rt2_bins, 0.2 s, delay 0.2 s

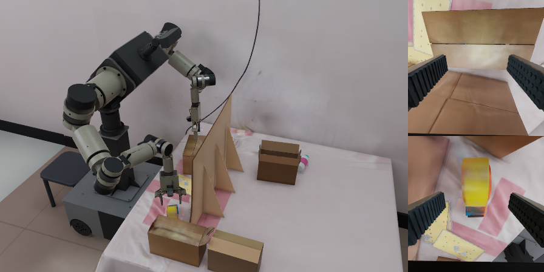R 339 -347 136, 0 0 -100, -90 -44 0, 76. L 288 124 205, 7 -7 -100, -20 98 -8, 71. Camera 886 -1413 1325, -28 78 -56, 94 34 0

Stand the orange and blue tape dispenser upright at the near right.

0 129 127 122 129 128 131 0 128 128 128 128 128 128 20
